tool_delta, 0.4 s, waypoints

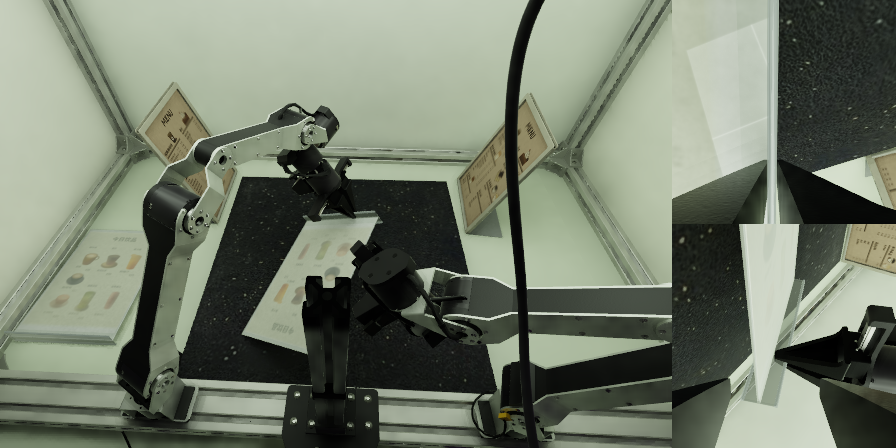R 64 500 370, -26 47 85, -67 -72 19, 44. L 35 548 522, 56 82 -12, 40 -14 91, 4. Camera 684, 0 74 67, 100 0 0

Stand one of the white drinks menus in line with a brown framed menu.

R503487543482498513501 L500500500500500500496
